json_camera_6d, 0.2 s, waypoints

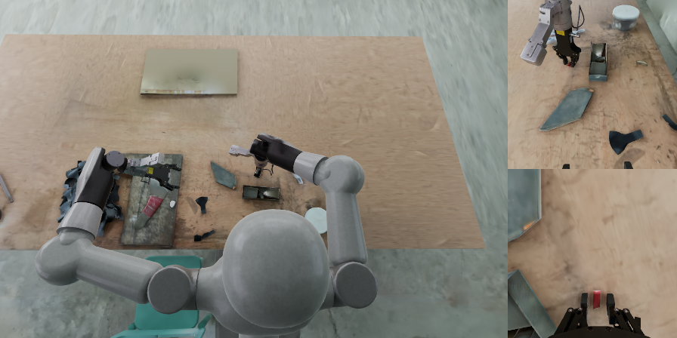R 28 17 1234, -2 35 94, 42 -85 32, 23. L -314 37 1067, 69 24 68, 0 94 -34, 69. Camera 1179, 2 -34 -94
{"right": {"position": [0.028, 0.017, 1.234], "rotation": [-0.909, -0.396, 0.128, 0.416, -0.850, 0.324], "gripper": 0.023}, "left": {"position": [-0.314, 0.037, 1.067], "rotation": [0.725, -0.239, -0.646, 0.005, 0.940, -0.342], "gripper": 0.069}}

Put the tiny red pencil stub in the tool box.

{"right": {"position": [0.027, 0.018, 1.238], "rotation": [-0.913, -0.389, 0.124, 0.408, -0.853, 0.326], "gripper": 0.000}, "left": {"position": [-0.314, 0.037, 1.067], "rotation": [0.725, -0.238, -0.646, 0.004, 0.940, -0.342], "gripper": 0.069}}
